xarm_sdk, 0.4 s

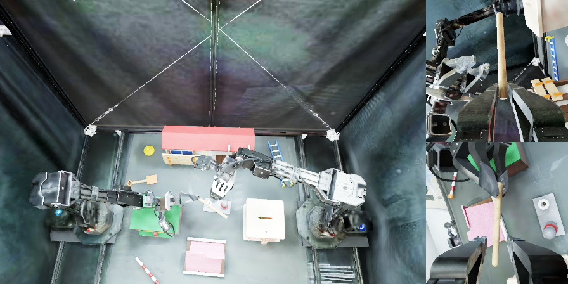R 42 -16 251, -35 36 -86, 80 -36 -48, 20. L 49 49 214, 5 -100 1, 26 1 -97, 9. Camera -216 4 1238, 43 -1 -90, 2 -100 2
right.set_servo_cartesian([41.8, -15.5, 251.1, -151.1, -9.1, 60.7])
right.set_gripper_position(268)
left.set_servo_cartesian([49.5, 48.6, 213.9, -89.7, 15.2, -177.2])
left.set_gripper_position(121)

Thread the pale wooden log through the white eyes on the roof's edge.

right.set_servo_cartesian([43.1, -18.7, 255.8, -151.2, -9.3, 60.1])
right.set_gripper_position(275)
left.set_servo_cartesian([50.1, 49.0, 214.6, -89.6, 15.2, -177.1])
left.set_gripper_position(0)
